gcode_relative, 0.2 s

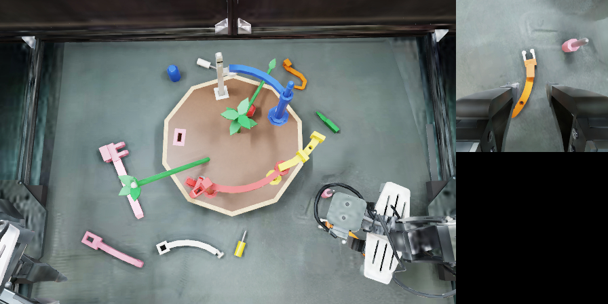R 4 -211 61, 9 26 -96, 94 -34 -1, 28. L -76 248 212, -20 -46 -87, 93 -37 -1, 24. Camera 2 5 718, 22 1 -98, -1 -100 -1

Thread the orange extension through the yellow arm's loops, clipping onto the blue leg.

T1 G91 G1 X0.2 Y1.8 Z-4.6 A0.0 B0.0 C0.0 S29.7
T2 G91 G1 X0.0 Y0.0 Z0.0 A0.0 B0.0 C0.0 S24.4
